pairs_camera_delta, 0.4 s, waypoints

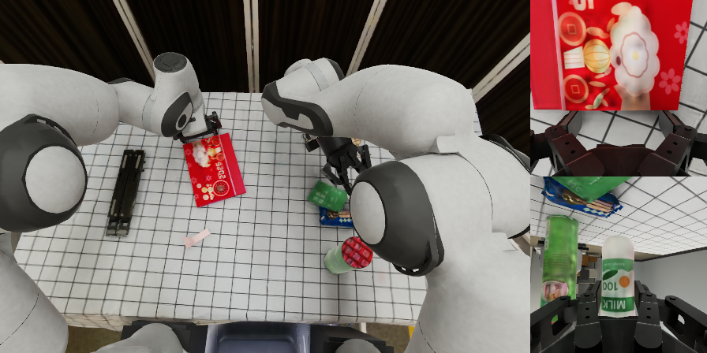R 232 24 740, 47 88 2, 86 -47 19, 36. L -205 -124 942, -1 37 93, -95 29 -12, 85. Camera 838, 0 -37 -93

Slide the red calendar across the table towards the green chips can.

R: position x=+0 y=+0 z=+1 rotation rx=-0.2 ry=+0.6 rz=-0.1 grip=-36 | L: position x=+9 y=+36 z=-18 rotation rx=+0.5 ry=-1.8 rz=-6.0 grip=+1
